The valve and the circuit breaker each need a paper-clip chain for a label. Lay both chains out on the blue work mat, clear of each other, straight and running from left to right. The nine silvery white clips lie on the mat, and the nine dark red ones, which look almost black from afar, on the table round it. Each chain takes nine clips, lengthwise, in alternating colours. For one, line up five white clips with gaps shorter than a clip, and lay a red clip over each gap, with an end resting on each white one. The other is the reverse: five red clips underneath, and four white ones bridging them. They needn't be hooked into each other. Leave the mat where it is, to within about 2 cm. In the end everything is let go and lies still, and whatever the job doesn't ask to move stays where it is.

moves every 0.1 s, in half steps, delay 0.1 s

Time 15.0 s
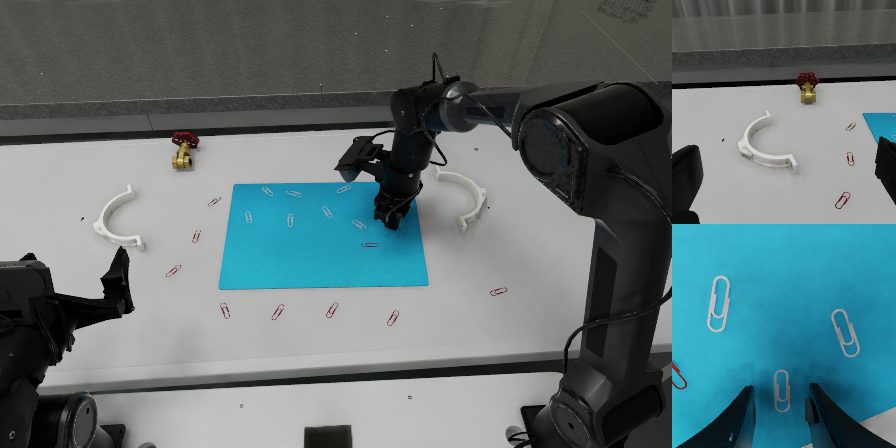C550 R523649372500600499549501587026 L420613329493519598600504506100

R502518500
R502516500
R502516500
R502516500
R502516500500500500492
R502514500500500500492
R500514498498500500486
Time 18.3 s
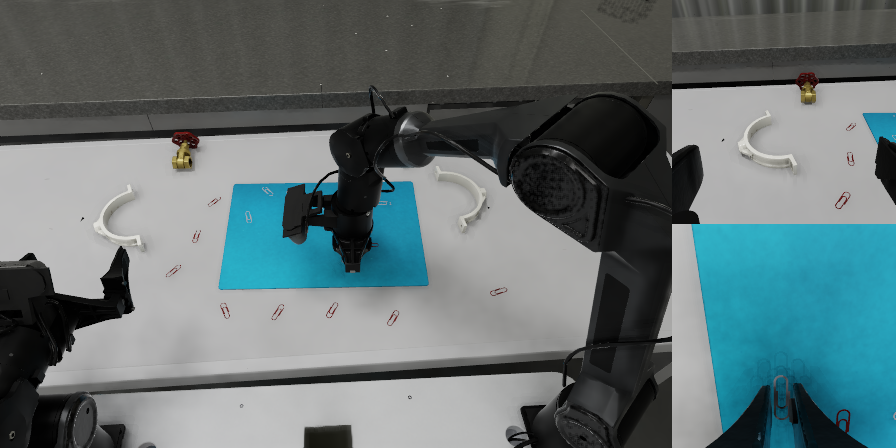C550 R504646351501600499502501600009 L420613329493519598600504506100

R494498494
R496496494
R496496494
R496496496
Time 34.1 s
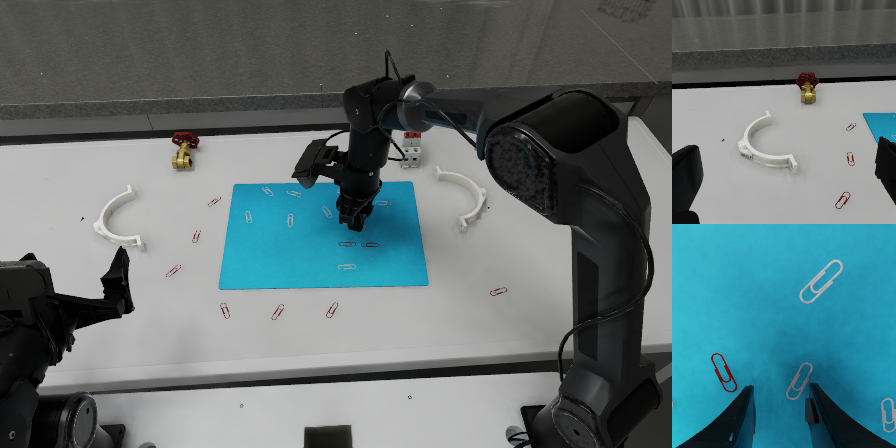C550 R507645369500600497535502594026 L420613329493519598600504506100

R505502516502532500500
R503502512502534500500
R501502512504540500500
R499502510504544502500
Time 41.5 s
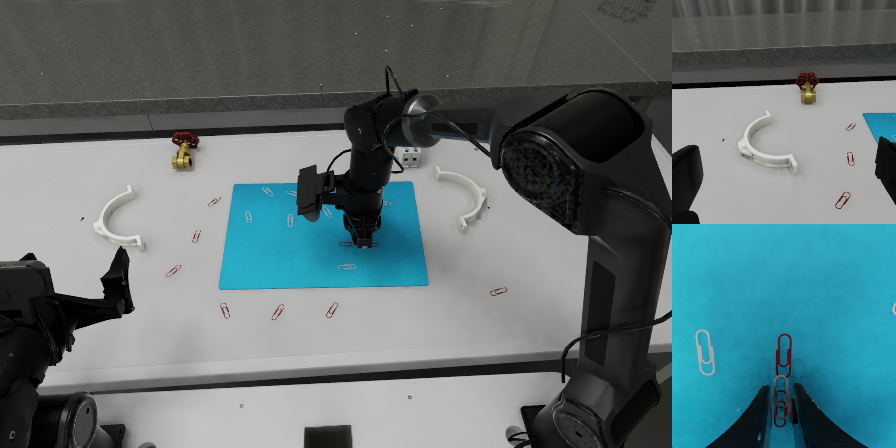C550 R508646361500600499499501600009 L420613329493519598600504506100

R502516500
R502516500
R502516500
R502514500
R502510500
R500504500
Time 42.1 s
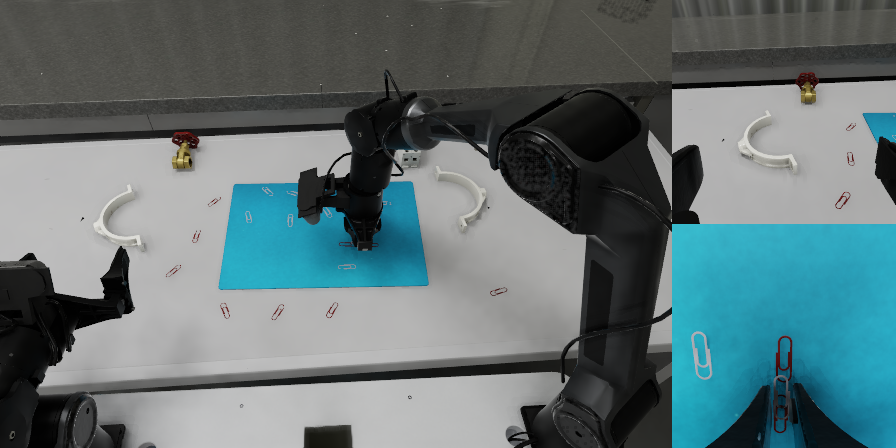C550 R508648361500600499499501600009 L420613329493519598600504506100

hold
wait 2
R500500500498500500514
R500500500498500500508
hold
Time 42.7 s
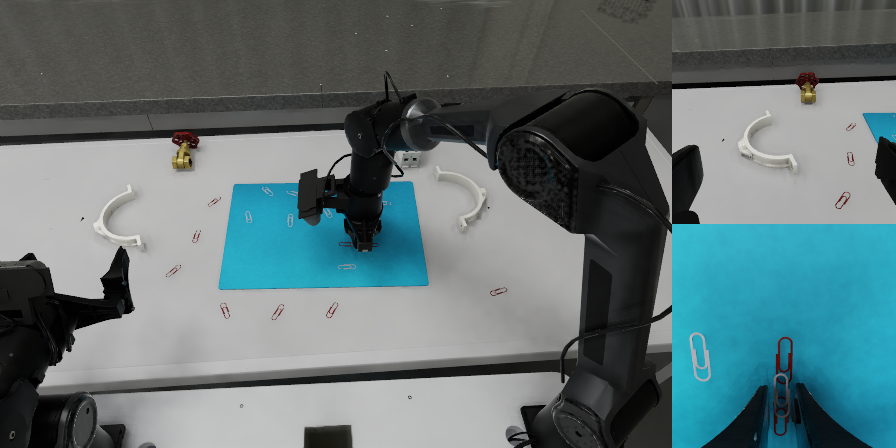C550 R508648361500600499499501600014 L420613329493519598600504506100

hold
R498496504
R498498502
R500498502
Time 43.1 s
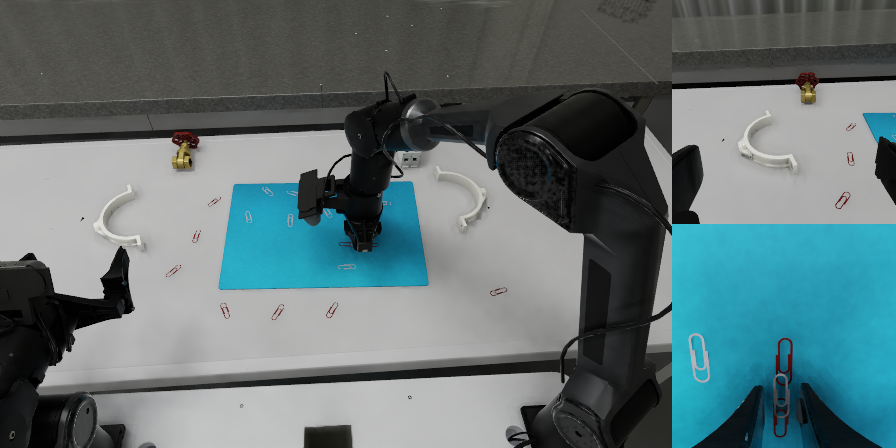C550 R508648361500600498499502600017 L420613329493519598600504506100

R500482500
R500466500
R514464525500502500510
R529466550500506500510
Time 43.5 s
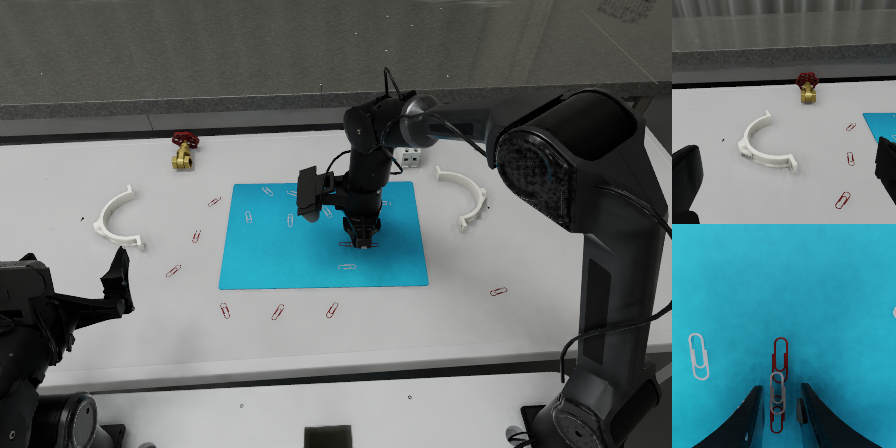C550 R508647362500600498499502600019 L420613329493519598600504506100

R540470569500508500505
R533482552498506498500
R531496546498506498500
R527502544498506498500
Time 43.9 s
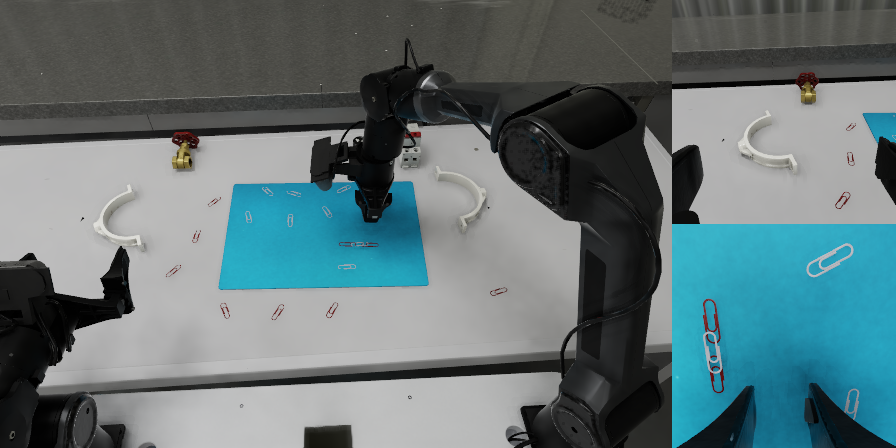C550 R513642372499600499504501600026 L420613329493519598600504506100

R525502544
R524500536498504498500
R520502527500506498500
R517504521500506498500
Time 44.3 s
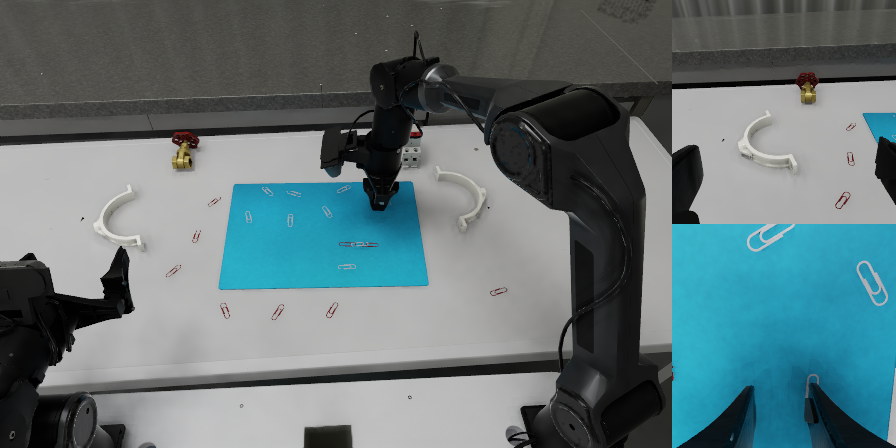C550 R516644379499600499507501600026 L420613329493519598600504506100

R515504519
R513502517500506498500
R511500515
R509498511
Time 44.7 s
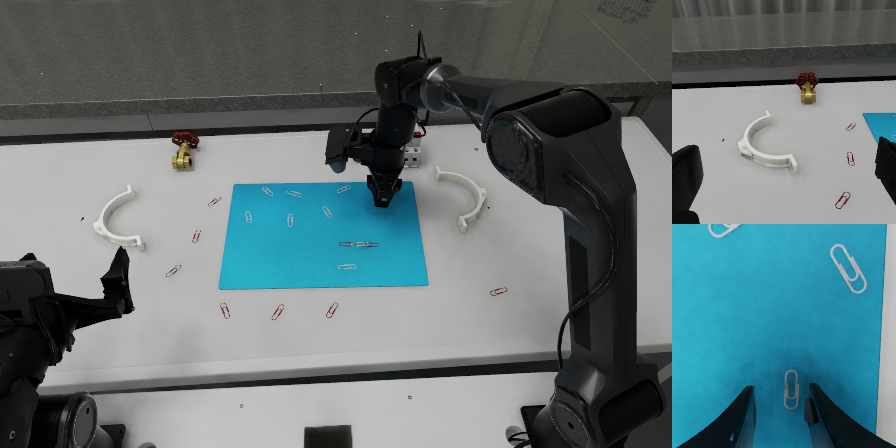C550 R518646383500600498510502600026 L420613329493519598600504506100

R508500506
R508504504
R506504504
R506500504
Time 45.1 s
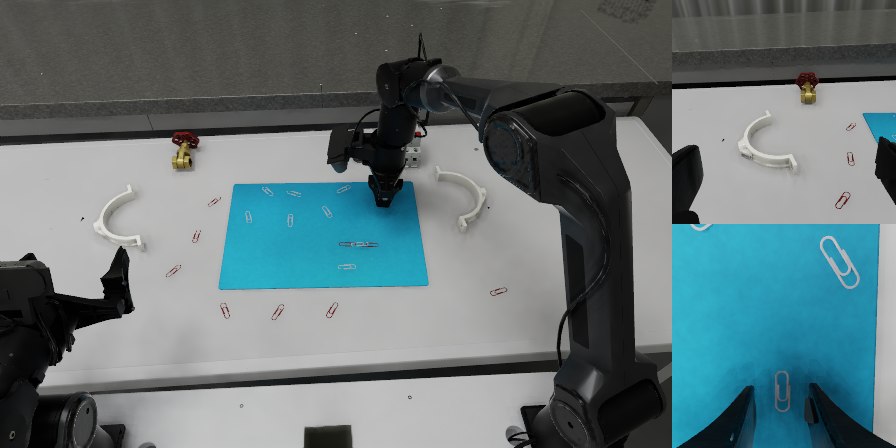C550 R519647384500600497511503599026 L420613329493519598600504506100

R504494504
R502492504
R502490504
R502490504
R502492504
R502492504
R500492502
R500492502
R500494502
R500494502
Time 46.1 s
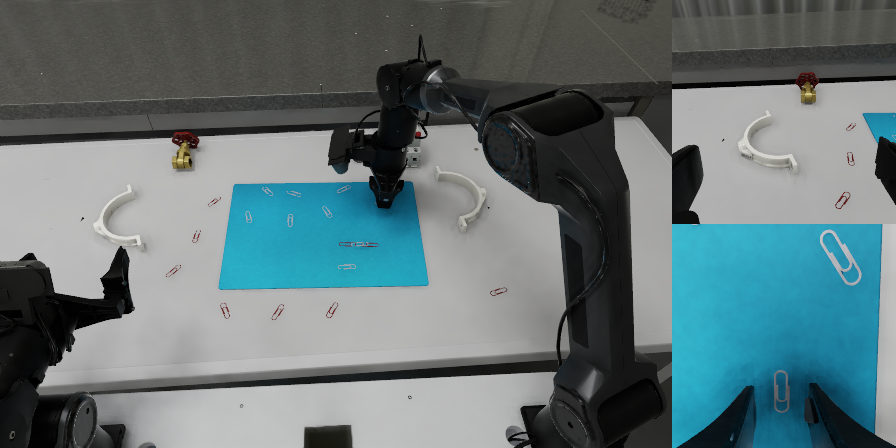C550 R519648384500600497511503599026 L420613329493519598600504506100

hold
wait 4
R502512498
R504522498
R504528496
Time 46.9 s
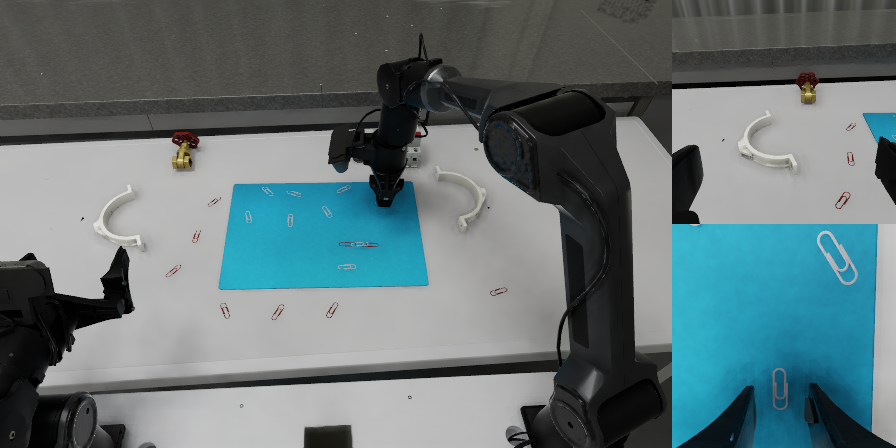C550 R519647384500600498511502599026 L420613329493519598600504506100

R504532494
R504526494
R504522492
R504520492
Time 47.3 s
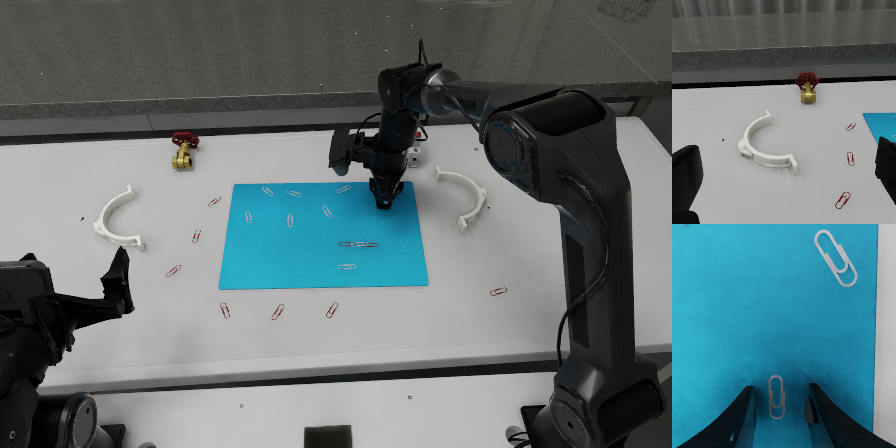C550 R519649385499600500511500599026 L420613329493519598600504506100

R506520492
R506518492496498500492
R504518492496498500492
R502516492496498500486
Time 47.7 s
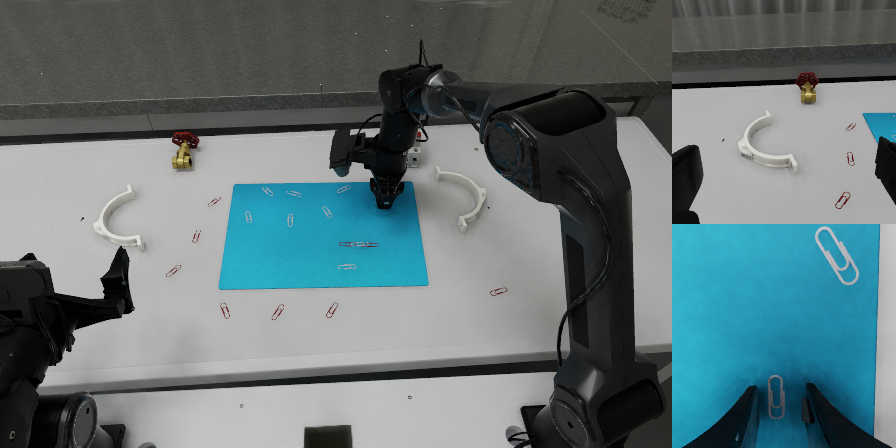C550 R520649385499600500511500599021 L420613329493519598600504506100

R505516490496500498488
R504514492496500498491
R503514490494500498493
R503514490494500500495
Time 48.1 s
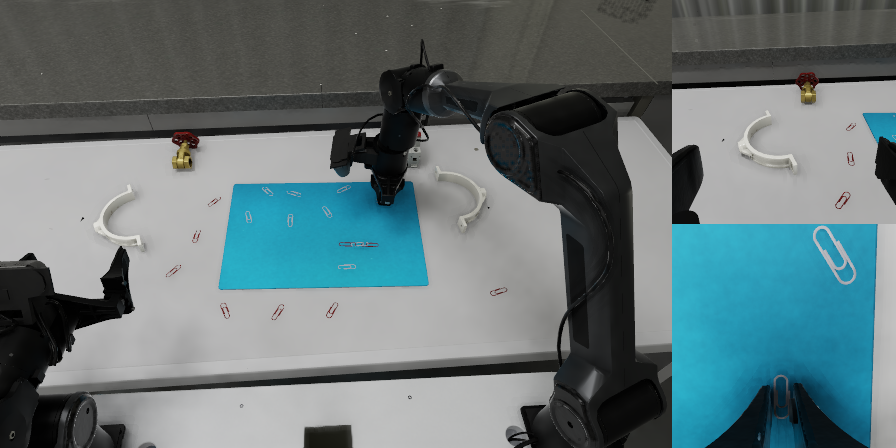C550 R520649385499600500510500599009 L420613329493519598600504506100

R503514490496500500495
R502486492
R502460492
R494458466
R488458437496496500492
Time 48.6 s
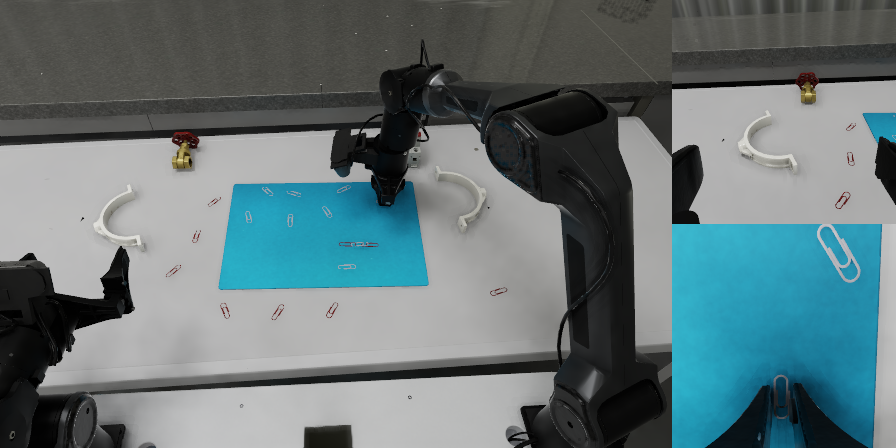C550 R520649384500600499510501599009 L420613329493519598600504506100

R479458425
R476464440
R471470444506496502492
R472476438508496504492
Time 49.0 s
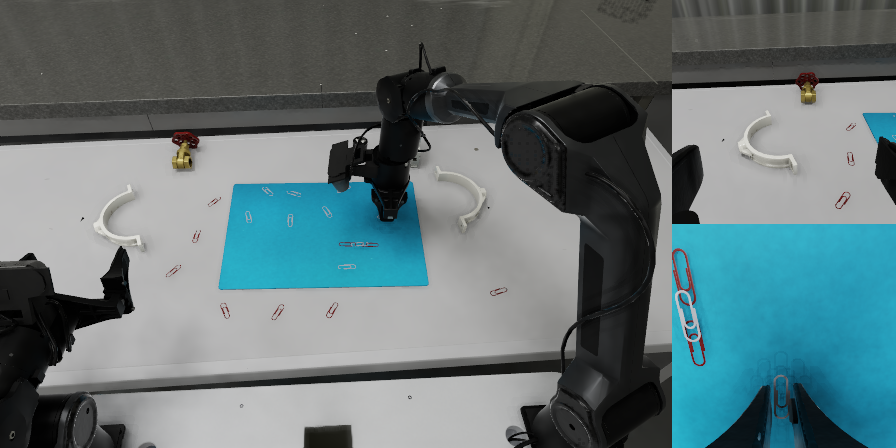C550 R519646372502600495507505600009 L420613329493519598600504506100

R470480430506496504492
R475484452506498504492
R477488458506498504492
R478490461506498504492
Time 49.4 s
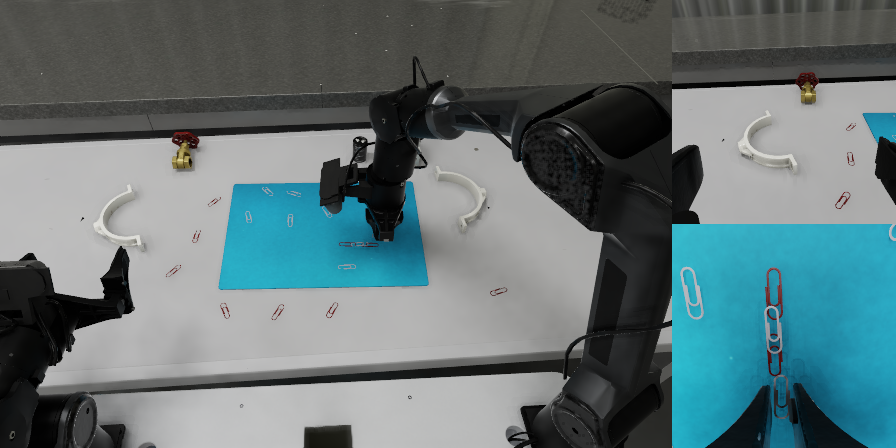C550 R516645361502600496504504600009 L420613329493519598600504506100

R478492463504498504492
R480492471
R481494477504498502492
R483496481504498504492
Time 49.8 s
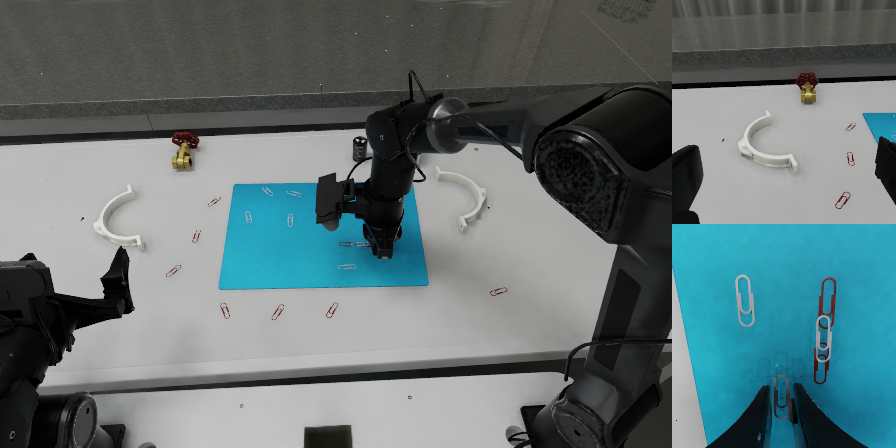C550 R515645354502600497502503600009 L420613329493519598600504506100

R483498485504496504492
R485498489
R485496489
R485498491
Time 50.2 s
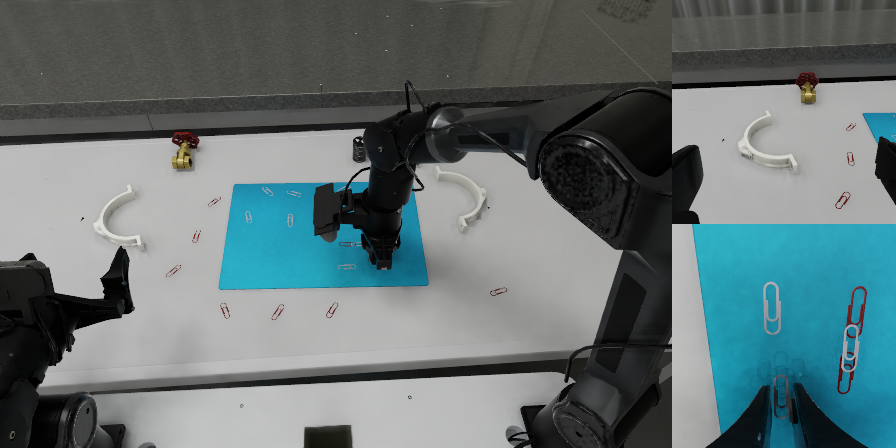C550 R514646351502600497500503600009 L420613329493519598600504506100

R486502493
R488500497
R488496501
R488492503
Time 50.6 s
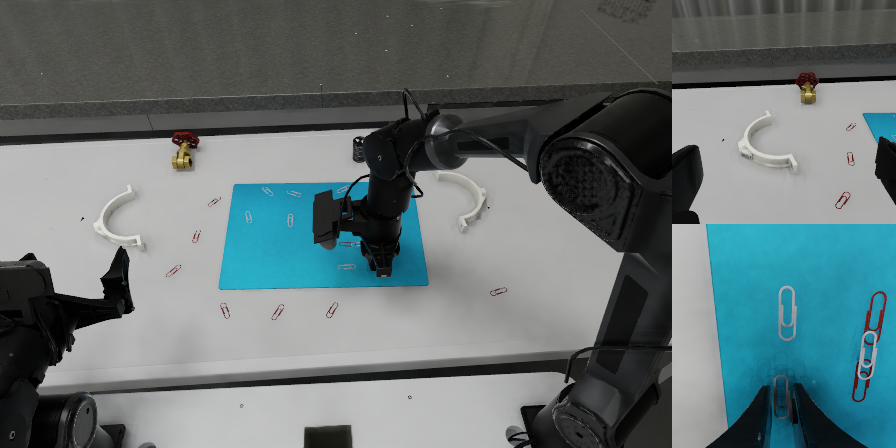C550 R514648349502600497499503600009 L420613329493519598600504506100

R488492503
R488492503
R488492503
R490492503
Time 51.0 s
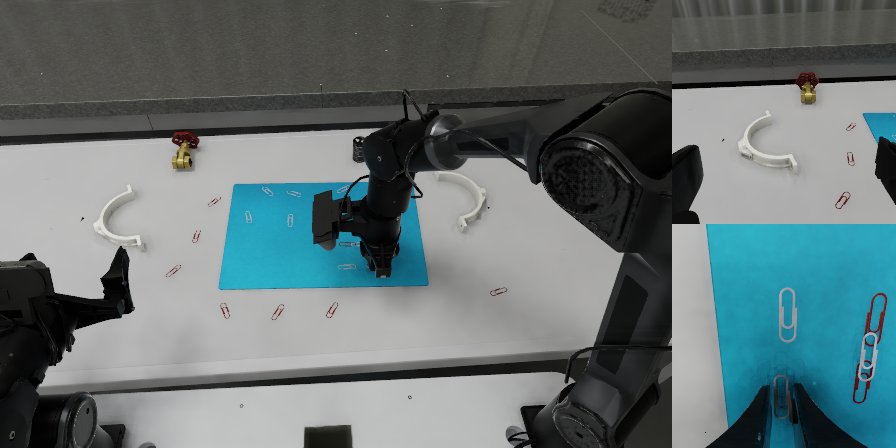C550 R514648349501600498499502600009 L420613329493519598600504506100

R492492505
R494494506
R496494504
R496496502
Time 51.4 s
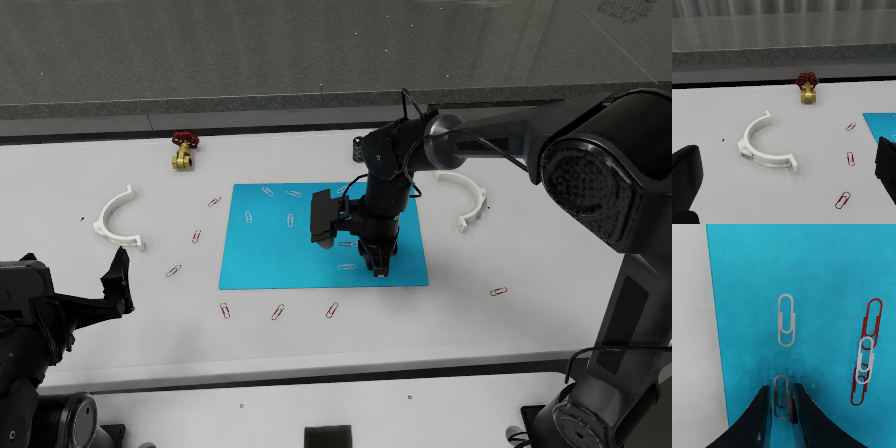C550 R513647349501600498500502600009 L420613329493519598600504506100

hold
hold
hold
hold
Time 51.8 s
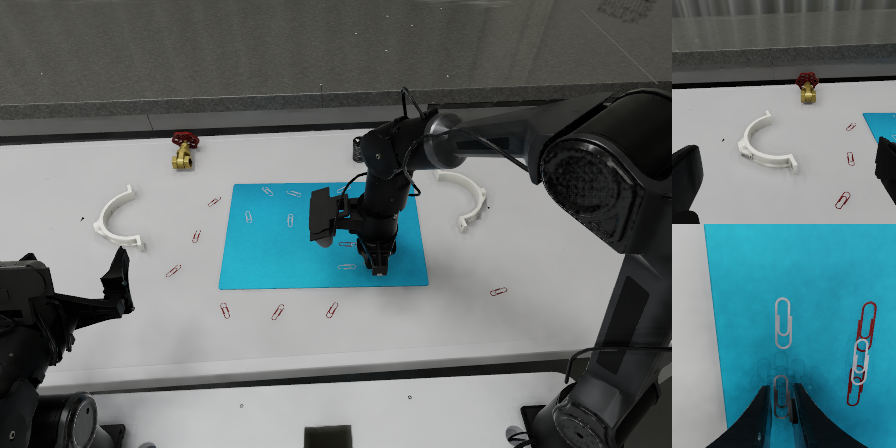C550 R513647350500600499500501600009 L420613329493519598600504506100

R500510502
R498518504
R498516504
R500516502
R502514498
R502512498
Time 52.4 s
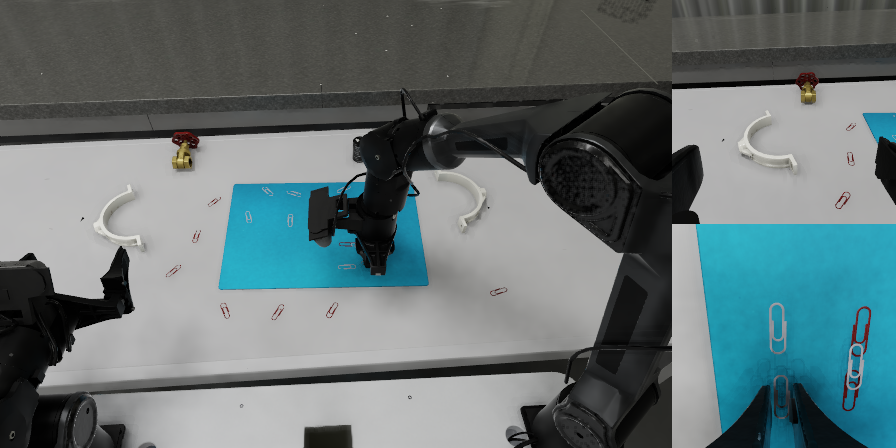C550 R512647350499600499500501600009 L420613329493519598600504506100

R502512498
R502512498
R502510498498498498514
R502506498498498498508
hold
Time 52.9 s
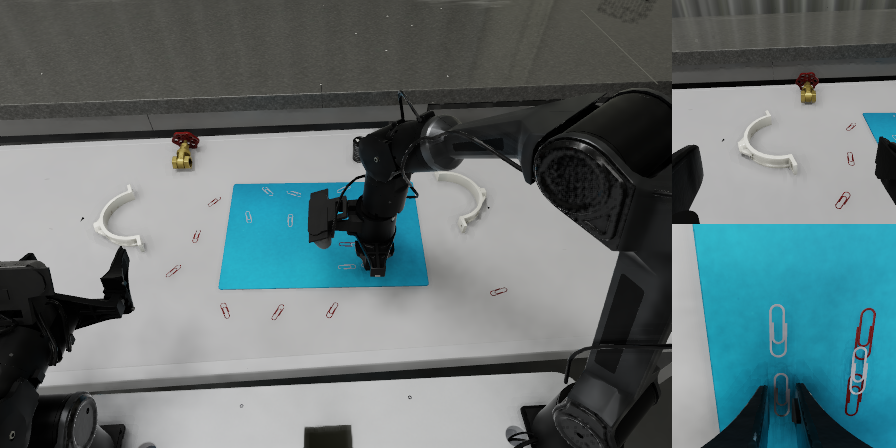C550 R512649350500600499500501600015 L420613329493519598600504506100

hold
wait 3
R500484500
R500468500
R528468494500494500510
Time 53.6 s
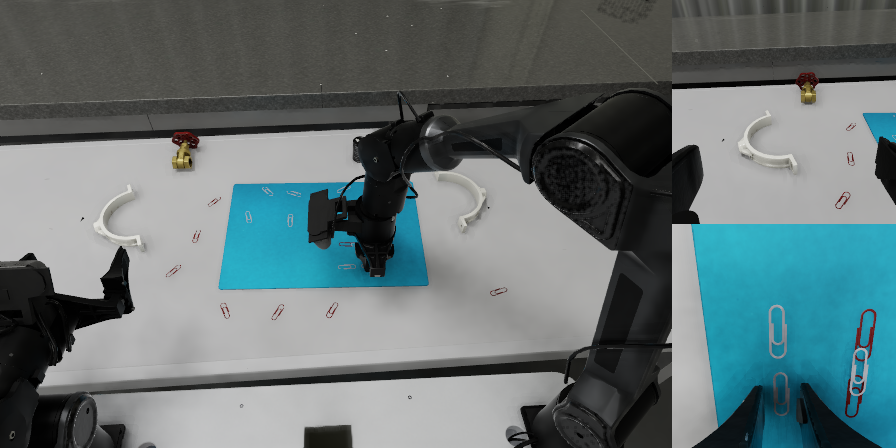C550 R512648351500600499500501600017 L420613329493519598600504506100

R559472484500490500510
R584478477500488498505
R571488480500490498500
R571494480500490498500
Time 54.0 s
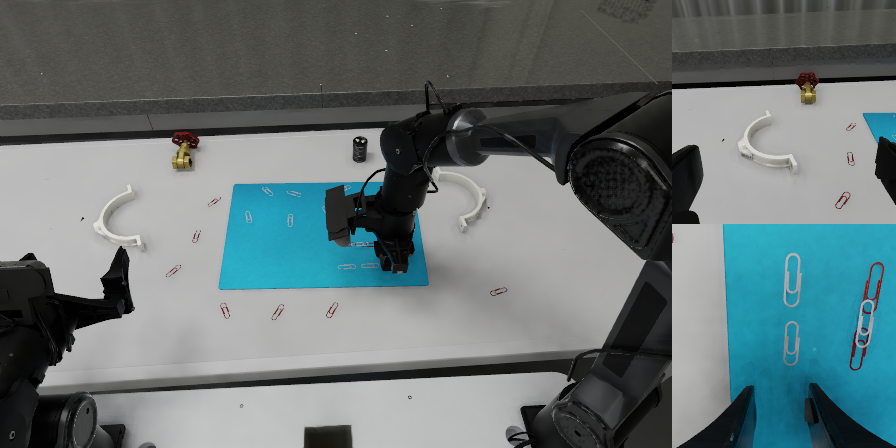C550 R518644349500600499495501600026 L420613329493519598600504506100

R577496479500488498500
R588498477500486498500
R569500482500490500500
R569502482500490500500
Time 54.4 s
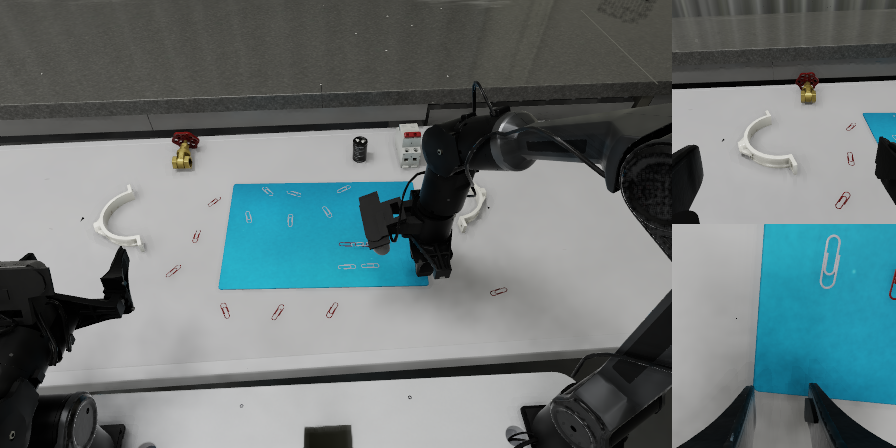C550 R532643345500600499488501599026 L420613329493519598600504506100

R575506481500488500500
R586508475498486500500
R565508478498490500500
R559510480498488498500
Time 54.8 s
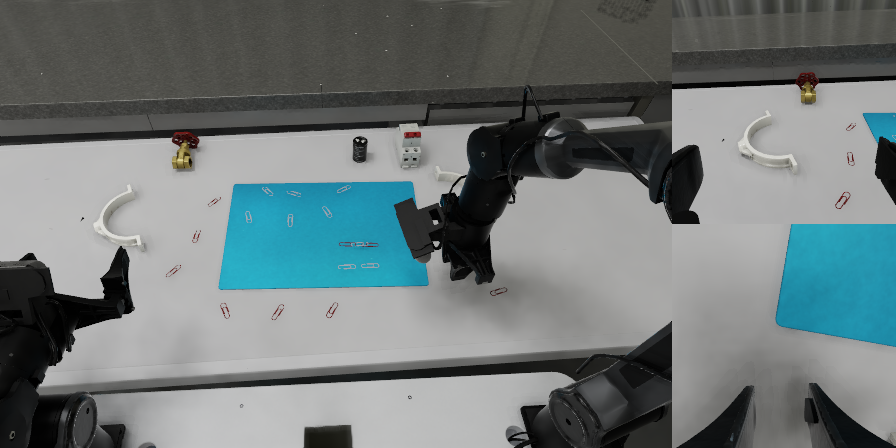C550 R544643343500600500481500598026 L420613329493519598600504506100

R557512479498488498500
R557514479498488500500
R549514481496490500500
R539514482496490500500
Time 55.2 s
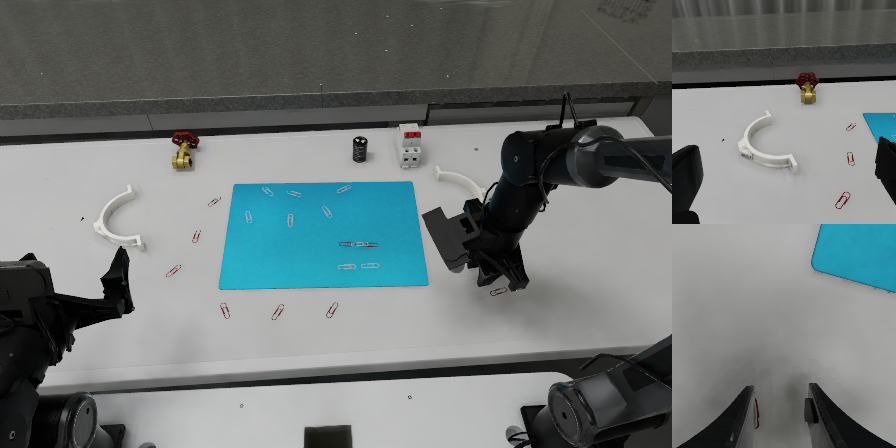C550 R552643341500600501475499597026 L420613329493519598600504506100

R531514484496492498500
R527516484496492498500
R523516485496492500500
R523514485496492500500
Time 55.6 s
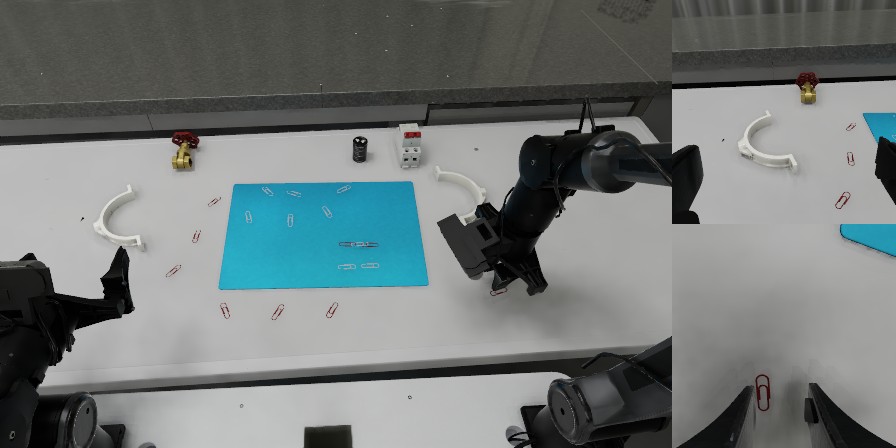C550 R557645340500600501470499595026 L420613329493519598600504506100

R517512487496494500500
R513516487
R513520487
R513518487
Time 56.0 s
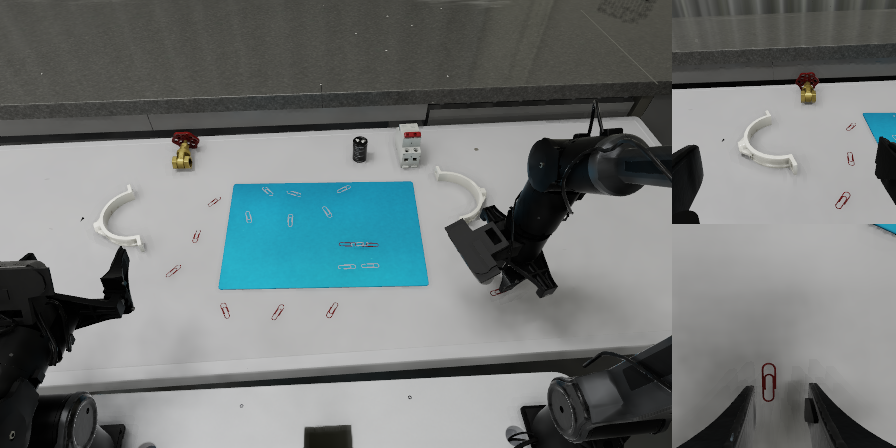C550 R559645340500600502466498594026 L420613329493519598600504506100

R509516487494502500500
R505514486492502500500
R503514486492502500500
R503512486492502500500
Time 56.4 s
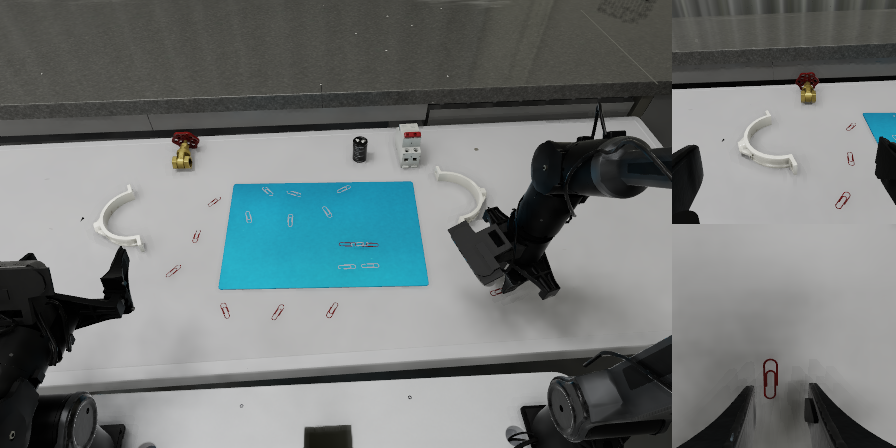C550 R560646340500600503466497594026 L420613329493519598600504506100

R503512486492502500500
R503512486494502500500
R503508490
R502504494
hold
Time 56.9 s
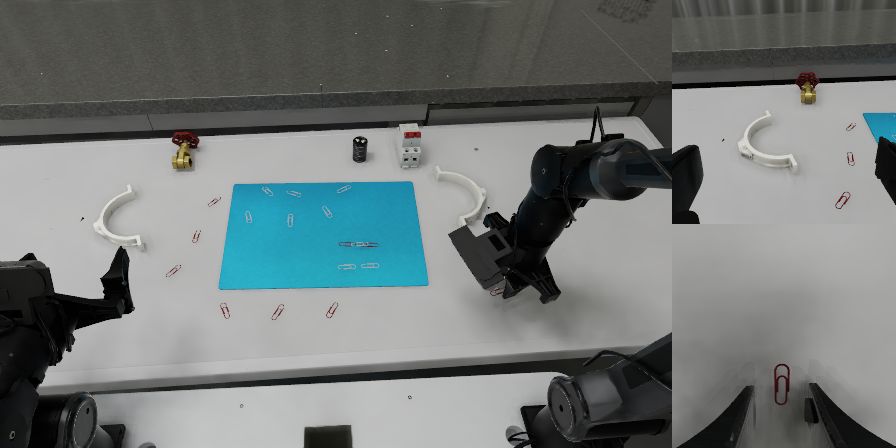C550 R561647339500600500466500594026 L420613329493519598600504506100

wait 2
R500510500
R502520498
R502520500
R500514502
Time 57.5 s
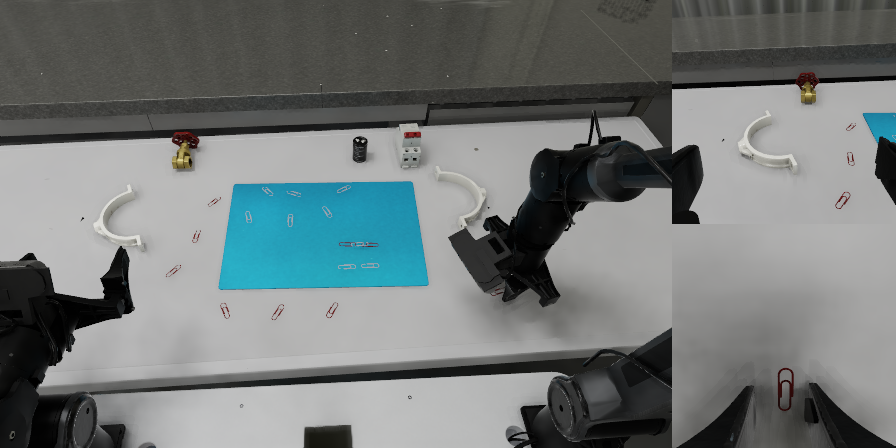C550 R561649338500600499467501594026 L420613329493519598600504506100

R500508502
R500506502
R500506502500498500492
R498506500500496500492
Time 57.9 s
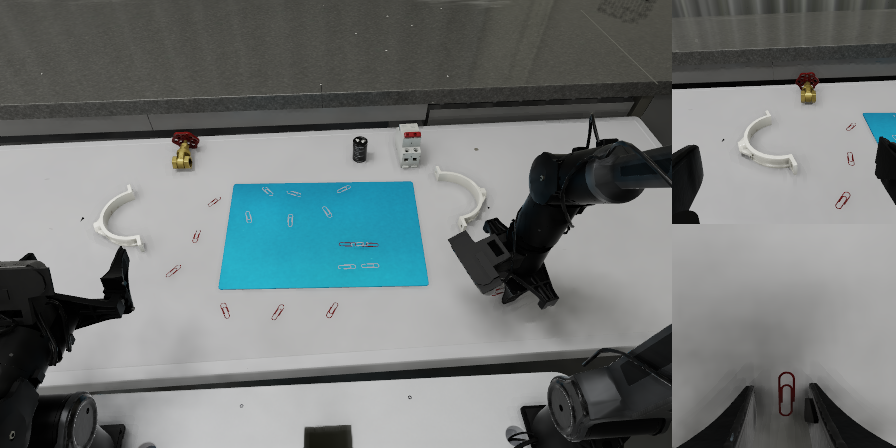C550 R561650338500600500468500595024 L420613329493519598600504506100

R500506500500496500486
R500506500500496500488
R500506498500496500491
R500506498498498500493
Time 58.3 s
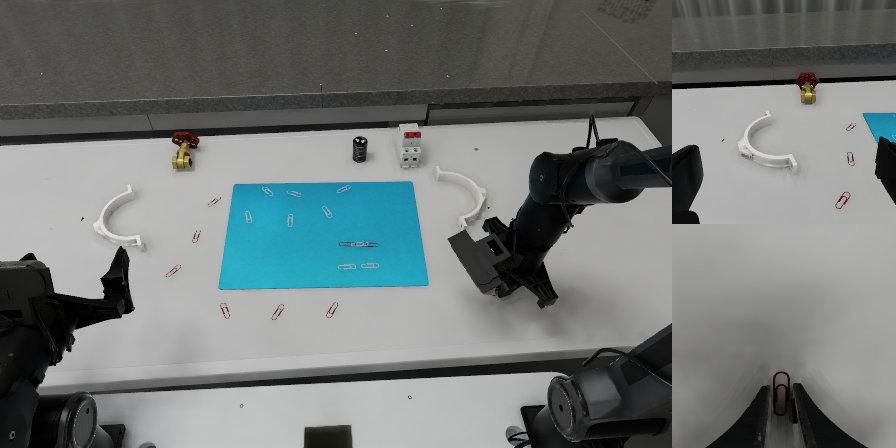C550 R561650339499600500467500594008 L420613329493519598600504506100

R500506496498498500495
R500506496498498500495
R500484498
R500462498
R472454502498502500492
R445450513500508500492
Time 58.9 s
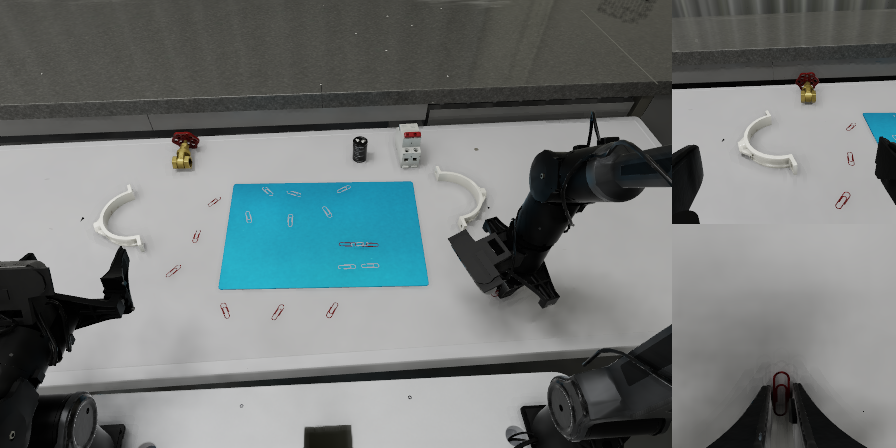C550 R560649338499600499467501594008 L420613329493519598600504506100

R425454519502512500492
R441462516502510500492
R439468514502510500492
R431472516500510500492
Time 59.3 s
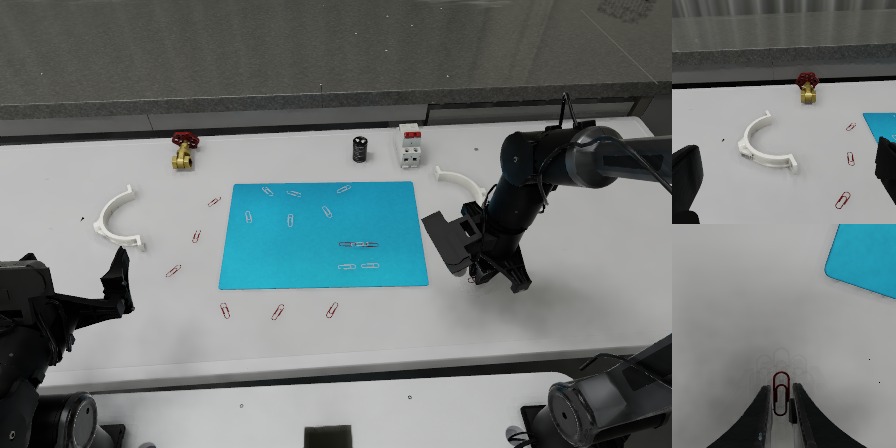C550 R550643341499600499471501596008 L420613329493519598600504506100

R419474519500512500492
R437478516500510498492
R435480516502510498492
R429482516502510500492
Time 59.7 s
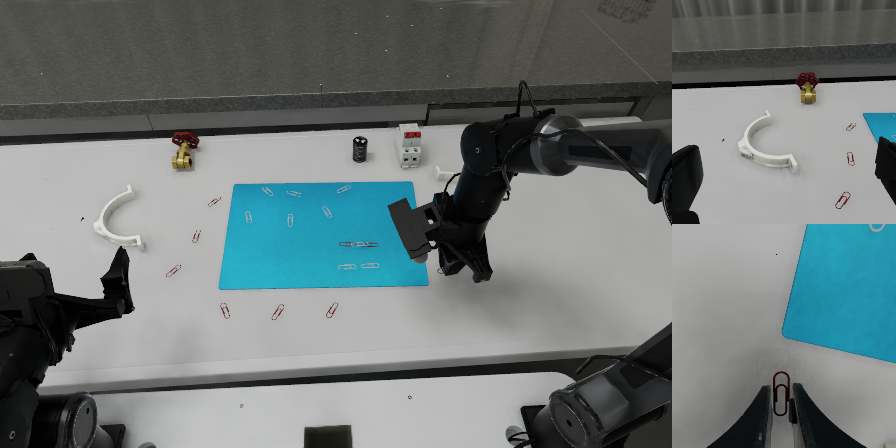C550 R539641343499600498477502597008 L420613329493519598600504506100

R417480519502510500492
R435480516502508500492
R433482518502510500492
R429484518504512500492
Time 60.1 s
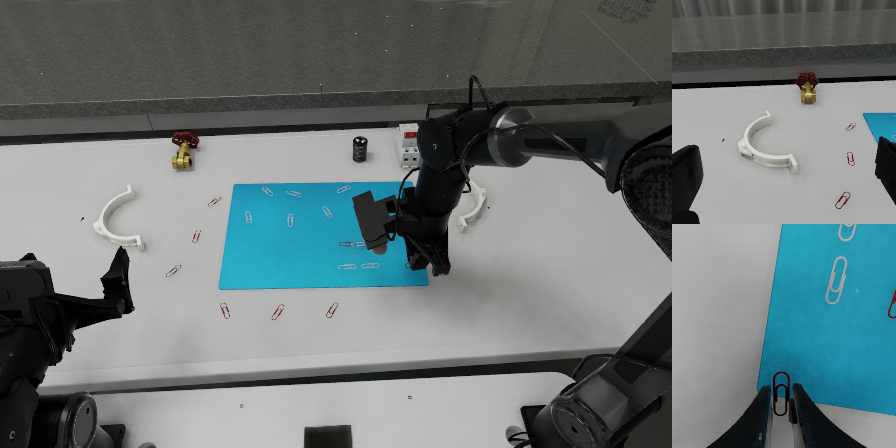C550 R527641345500600497483503598008 L420613329493519598600504506100

R429484518504512500492
R437484518504512502492
R447484517504512502492
R453482515506512502492
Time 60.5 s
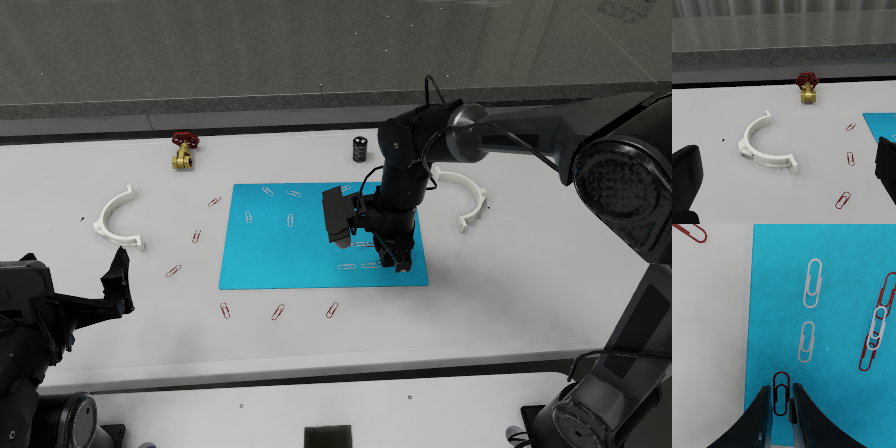C550 R517642347501600497489504599008 L420613329493519598600504506100

R461480512506510502492
R469480510506508502492
R475480509506506502492
R475480509506506502492
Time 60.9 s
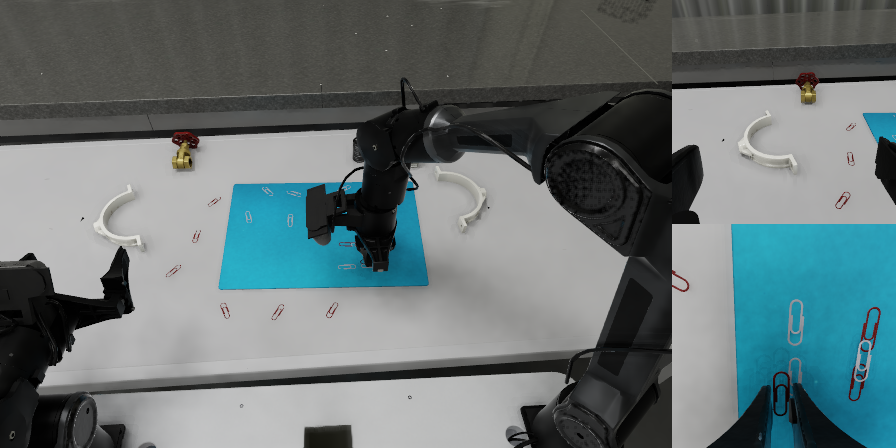C550 R512644348501600496495504600008 L420613329493519598600504506100

R475480511506508504492
R479478511506506504492
R481480511508504504492
R481480509508500504492
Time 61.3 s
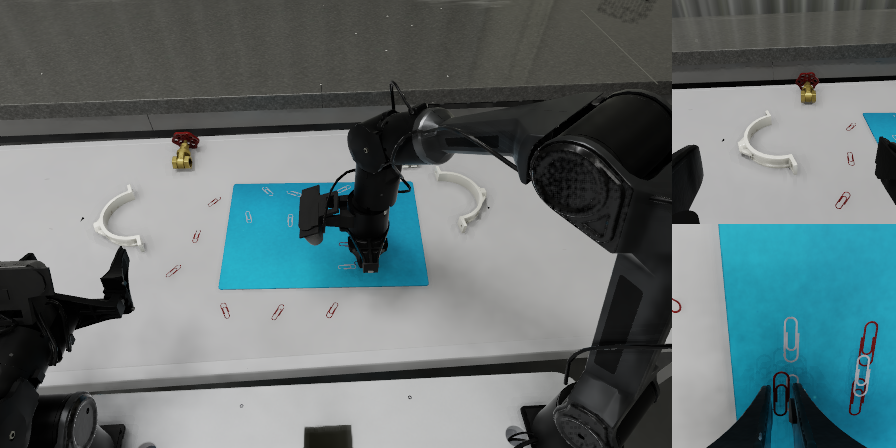C550 R510645349501600495499505600008 L420613329493519598600504506100

R483478509508500504492
R485474511510498505492
R485472513510498507492
R487472513510498507492
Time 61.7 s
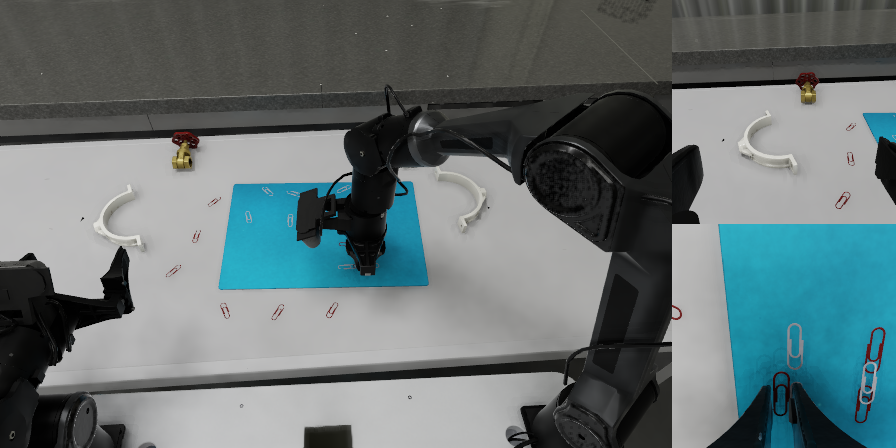C550 R509646348502600494500506600008 L420613329493519598600504506100

R487472513510498507492
R487472513510500507492
R489474511508500504492
R491478509508500504492
R496484506
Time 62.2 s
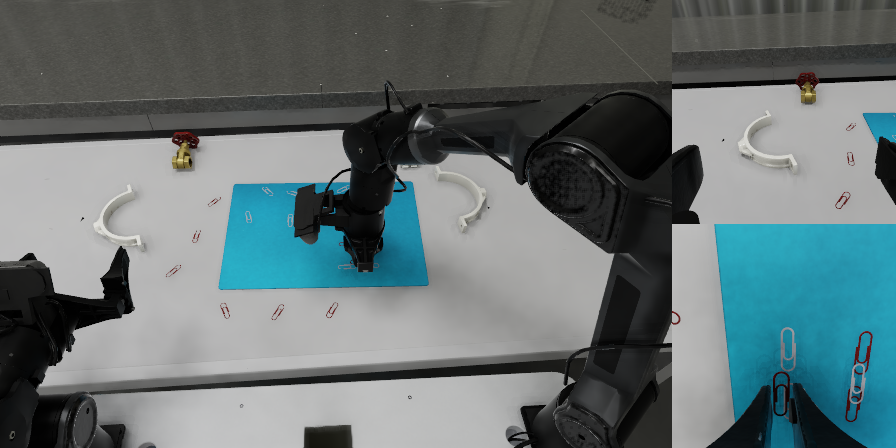C550 R508644349501600497500503600008 L420613329493519598600504506100

R498492502
hold
hold
hold
